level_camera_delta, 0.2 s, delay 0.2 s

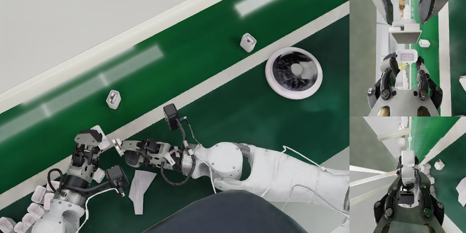R -118 875 210, -96 18 22, 13 97 -22, 34. L -201 892 239, 26 19 95, 14 96 -23, 46. Camera 1035, 0 95 32, 100 0 0

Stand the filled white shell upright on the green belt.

R493501496500500500486 L500500500500500500485
